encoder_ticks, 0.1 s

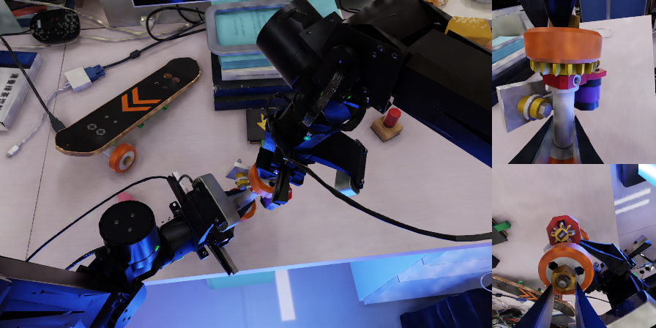R joints 33 107 102 -69 -14 146, 319 -36 162, 7 33 -94, -94 34 5, 19. L joints -35 109 30 68 25 18, 313 -4 75, 49 -85 -19, -87 -45 -19, 18. Camera 77 17 605, 49 -5 -87, -11 -99 0
2425,3269,3205,1265,1890,3711,19,1654,3291,2391,2827,2328,2258,18

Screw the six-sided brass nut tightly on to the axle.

2427,3268,3203,1264,1878,3709,32,1660,3293,2391,2829,2322,2256,0
